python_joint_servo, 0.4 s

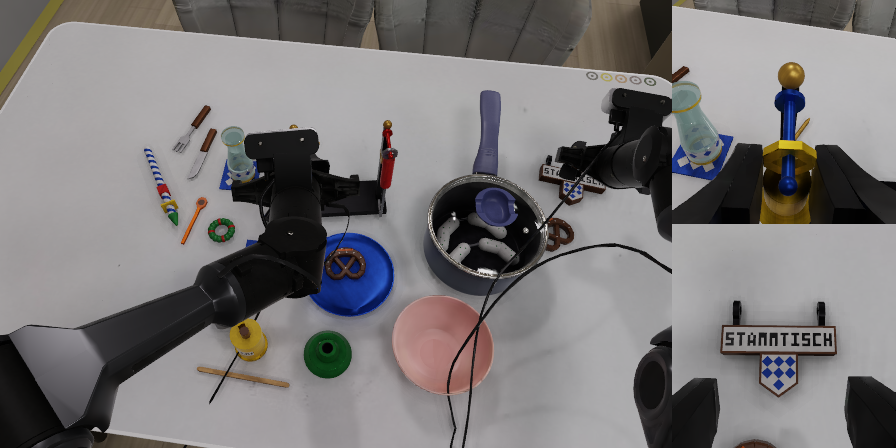R joints -5 135 -123 -1 48 2, 599 -354 101, 54 -7 -84, -13 -99 0, 61. L joints -38 120 -90 74 45 -99, 508 75 156, 86 18 -48, 20 -98 0, 21. Camera 116 -37 698, 49 7 -87, 14 -99 0
right.servo_j([-0.094, 2.363, -2.138, -0.018, 0.840, 0.039])
right.gripper.move(0.061)
left.servo_j([-0.658, 2.098, -1.568, 1.289, 0.781, -1.726])
left.gripper.move(0.021)

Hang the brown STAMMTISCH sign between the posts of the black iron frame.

right.servo_j([-0.091, 2.401, -2.093, -0.017, 0.821, 0.042])
right.gripper.move(0.060)
left.servo_j([-0.662, 2.095, -1.568, 1.287, 0.790, -1.717])
left.gripper.move(0.036)
